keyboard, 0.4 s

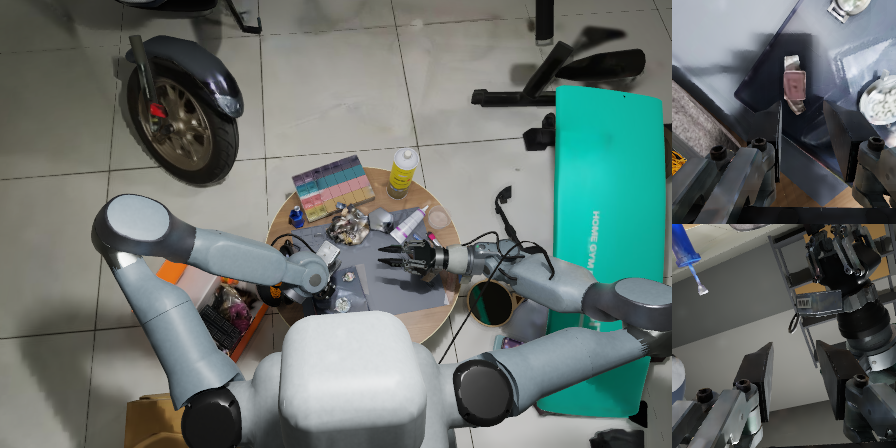R 112 1083 313, -100 2 7, -7 -30 -95, 30. L -41 1205 256, 9 99 11, 82 -1 -57, 27. Camera 1258, 0 94 34, 100 0 0

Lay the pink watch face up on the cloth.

L> a3 r5
